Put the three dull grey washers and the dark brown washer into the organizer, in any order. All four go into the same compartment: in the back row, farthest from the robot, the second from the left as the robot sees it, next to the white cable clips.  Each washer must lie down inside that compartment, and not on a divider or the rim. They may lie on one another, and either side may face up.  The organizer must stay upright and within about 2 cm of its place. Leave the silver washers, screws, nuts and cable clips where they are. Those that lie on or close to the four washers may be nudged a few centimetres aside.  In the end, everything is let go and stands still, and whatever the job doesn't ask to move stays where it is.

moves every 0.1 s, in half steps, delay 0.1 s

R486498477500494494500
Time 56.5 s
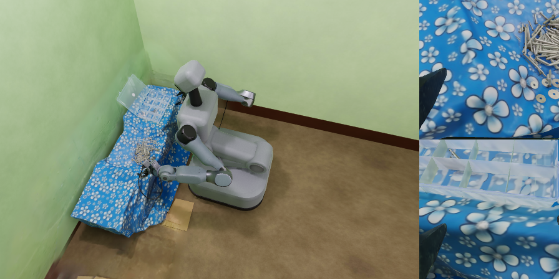C554 R429935657419558502502499600102e570887616 L381933496430557543554502584102e524888456

R471494454502488489500
R459484438502484489500
R458484432502484489500e478484605
R457484434502482489500e474424671
R478494455502486491500
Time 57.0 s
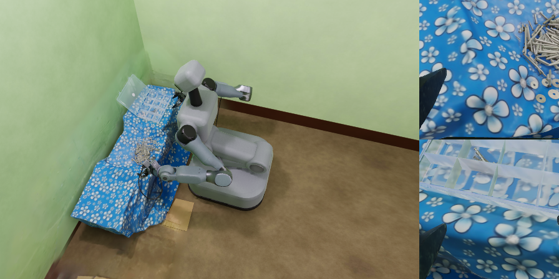C554 R421932645425566495492499600102e566885633 L381933496430557543554502584102e524888456

R486502456502488489500
R475500444501488487500e429420645
R469496428505482485500e396412659
R486500456504488490500
R486498456502488491500
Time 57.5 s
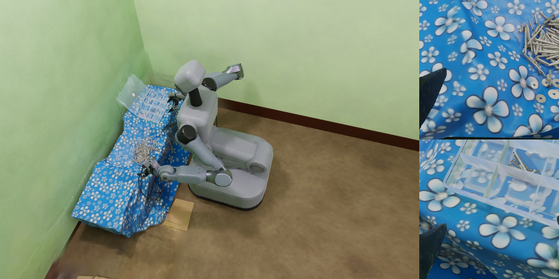C554 R415932632433573488481499598102e549866668 L381933496430557543554502584102e524888456

R478500443499488489500e387442590
R470494431502484489500e340394608
R484498460504490493500
R489500461505490497500
R483502440502490494500
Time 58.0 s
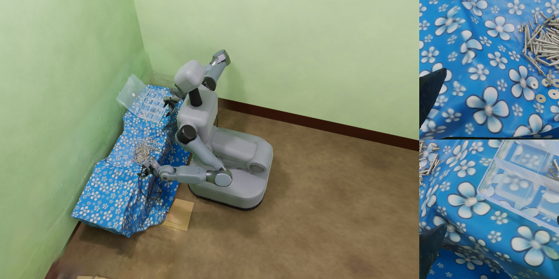C554 R410931620441579483473500596102e522849686 L381933496430557543554502584102e524888456

R484502430505486491500
R493504459505490494500e391440501
R490504457504490495500
R486506443502490494500
R481504428504488495500
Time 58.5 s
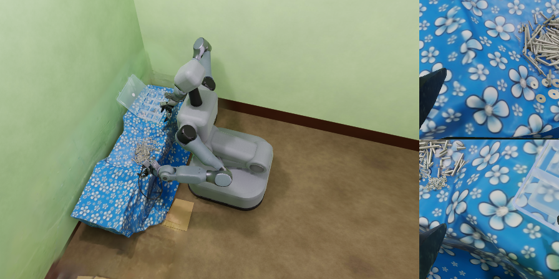C554 R407932606447582480465500594102e487826689 L381933496430557543554502584102e524888456

R487502457503494497500
R490502454501492498500
R487506441501492496500
R485506426502488494500
R487502457501494498500
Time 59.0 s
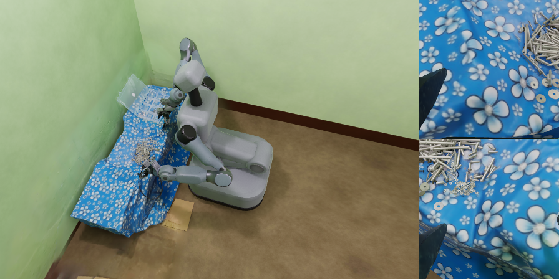C554 R404933591452585478458500591102e461821681 L381933496430557543554502584102e524888456

R487502457501494498500
R489506440502492494500
R484502430501490496500
R486500456501494498500e454510471
R488502465501496498500
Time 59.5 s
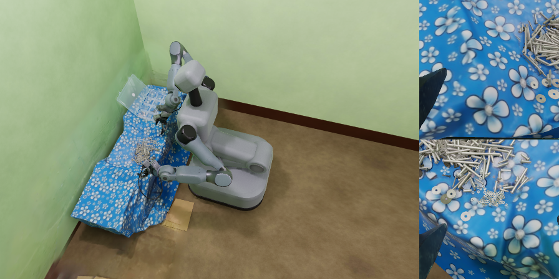C554 R402934578457587477452500587102e444820671 L381933496430557543554502584102e524888456

R492504464500496497500
R492502464501496498500
R494502473501496498500
R494502476
R494502482500498497500
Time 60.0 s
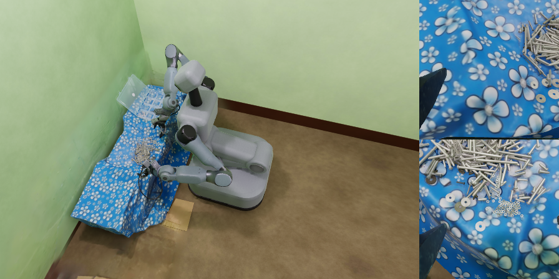C554 R400935570460588476448500586102e436822665 L381933496430557543554502584102e524888456

R496502483
R493500486
R496500486501498498500
R496500486
R495500490
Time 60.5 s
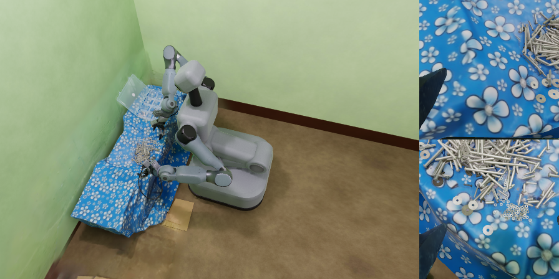C554 R399935567462589476447500585102e433822662 L381933496430557543554502584102e524888456

R497500495
hold
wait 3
R498506496501508496493
R499510492502516491493
R496514483505524488483
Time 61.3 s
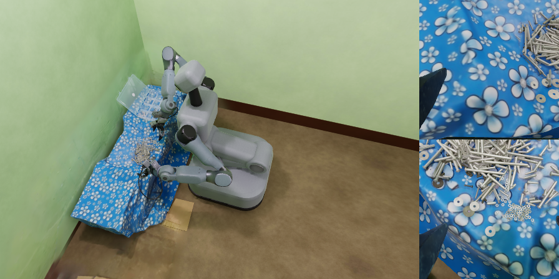C554 R399936566463590479451500587099e430823659 L381933496430557543554502584102e524888456

R496518480506530484486
R494518476506532484479
R490518478506532487485e462560464
R493520478506532484479e467578471
R498522475503534481485
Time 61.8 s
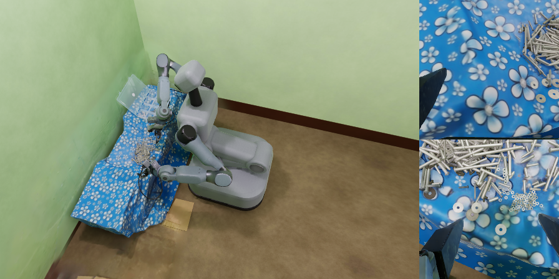C554 R399941562472596494477499597071e420831648 L381933496430557543554502584102e524888456

R493520475505534485479
R493520478506534484486e478574465
R494520482506532484479e484584473
R498522477503534481485
R497522479504532483481
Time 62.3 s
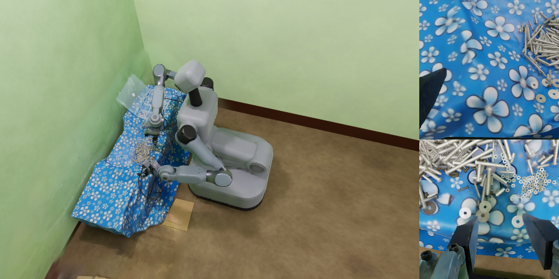C554 R399946557488599506507495600041e414848639 L381933496430557543554502584102e524888456

R496526480505530485488
R499530486502516491493
R498528493
R498522499
R500520500e497492495
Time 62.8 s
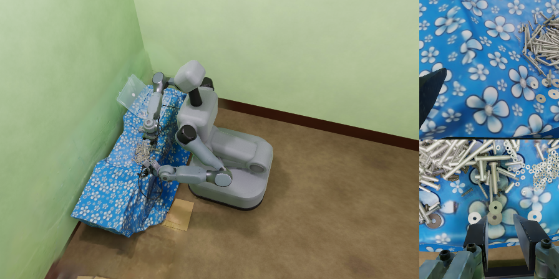C554 R399952554497599510522491597026e413860633 L381933496430557543554502584102e524888456

R500518500e497488495
R497514503
R496512502
R497514500
R497512500
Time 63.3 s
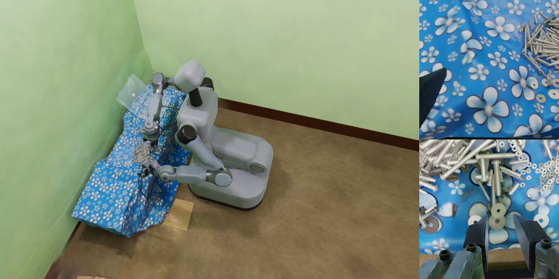C554 R399956554497599510522491597026e413860632 L381933496430557543554502584102e524888456

R500506500
hold
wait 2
R500508500496500502500
R502512501493500502500
R506512505494500500500
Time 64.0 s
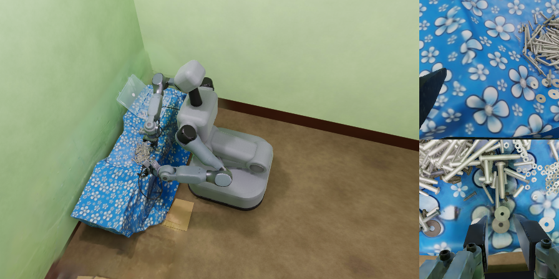C554 R398958553496600508522493597026e413861633 L381933496430557543554502584102e524888456

R506512502493500502500
R504514501493500502500
R505512504496500502500
R503506503
R504504501
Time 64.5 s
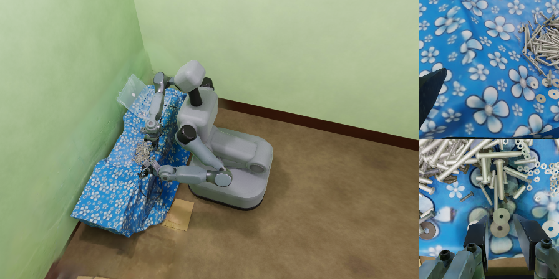C554 R399960554495600503522498598026e415862637 L381933496430557543554502584102e524888456

R502506501
R502506501
R502506501e498492499
R502506501
R500506503
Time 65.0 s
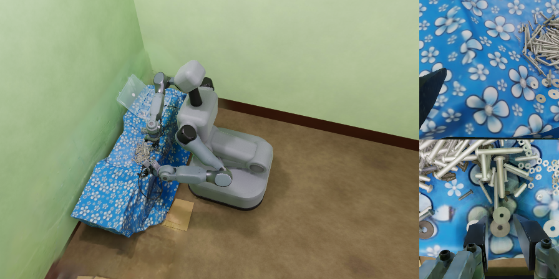C554 R399961553495600503522498598026e415862637 L381933496430557543554502584102e524888456

R500500500
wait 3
R500504503
R500506503
R502506501
R500504503
R500504503
R502504501
R500504503
R500504503
R500504503
R500504503
R500504503504500498500
R500504503510500498500
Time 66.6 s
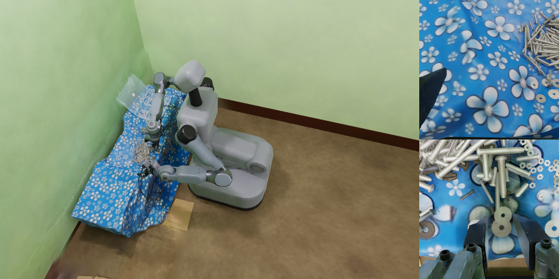C554 R399961553495600503522498598026e414862636 L381933496430557543554502584102e524888456

R500504503507500498500
R500504503
R500504503
R500504503
R500504503
R500504503
R500504503
R500504503
R500500503
R500494503
R500496506499500502500
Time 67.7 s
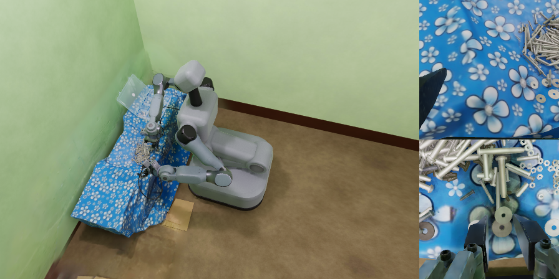C554 R399961553496600507522494597026e413862634 L381933496430557543554502584102e524888456

R499496507496500502500
R499502504
R499508502
R500506500500498500495
R503504500500500500495
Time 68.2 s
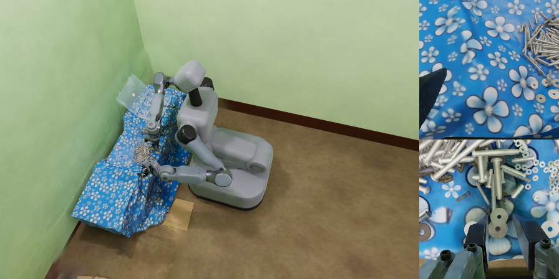C554 R399961554495600505522496597025e414861636 L381933496430557543554502584102e524888456

R503504500500500500494
R503504500500500500494
R503504500500500500494
R503504500500500500494
R503502500498498499494
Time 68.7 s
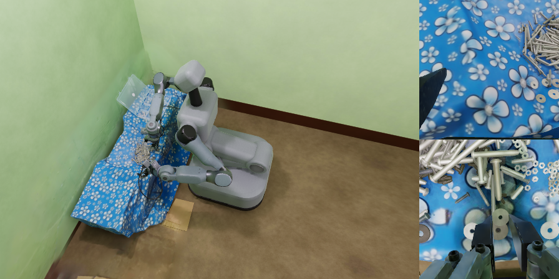C554 R399962554495600505523496597017e414861636 L381933496430557543554502584102e524888456

R503502500498498499495
R503502500500500500495
R503502500500500500507
R503502500
R503500500
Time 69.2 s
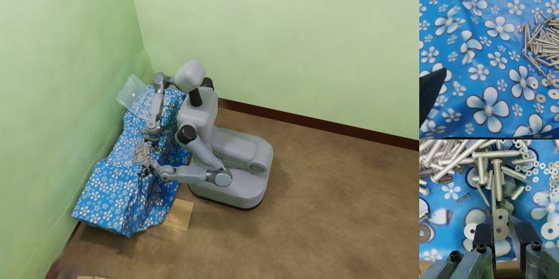C554 R399962554495600505522496597016e414861636 L381933496430557543554502584102e524888456

R503492500
R503484500
R501470498
R497460500
R496472499
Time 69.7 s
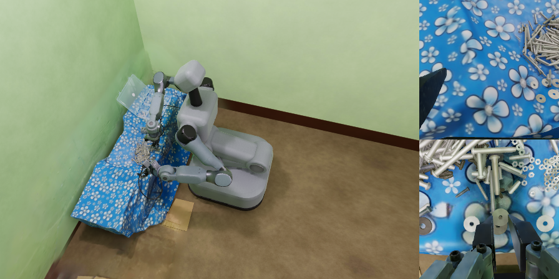C554 R400958554495600505522496597016e414860637 L381933496430557543554502584102e524888456

R496488499
hold
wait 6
R500484524500498503500
R499468547500498506500
R495448573501496511500
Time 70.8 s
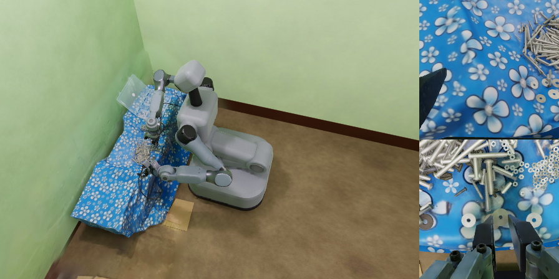C554 R399954557494600505522496598016e416857640 L381933496430557543554502584102e524888456

R496438584501494514500
R493446578501494511500
R492458564501494508500
R490464560499496510500
R493478536499498507500
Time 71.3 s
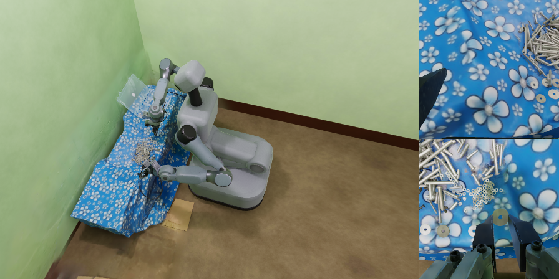C554 R398942577485599505518497598016e425847658 L381933496430557543554502584102e524888456

R490484539499498504500e529472533
R481482552499496504500e540470543
R477478570502498507500
R487486542
R486490541500498503500
